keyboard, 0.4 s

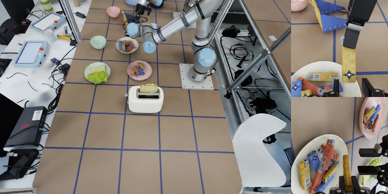R -45 836 1130, -27 67 -69, 1 -72 -70, 12. L -48 856 1054, 0 72 69, 100 -1 0, 38. Camera 999, 5 87 49, 100 -5 0

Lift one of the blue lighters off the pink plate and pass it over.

R> a4 r1 w22 i4 q1 j1 x12 L> d6 f2 s22 k3 q2 l2
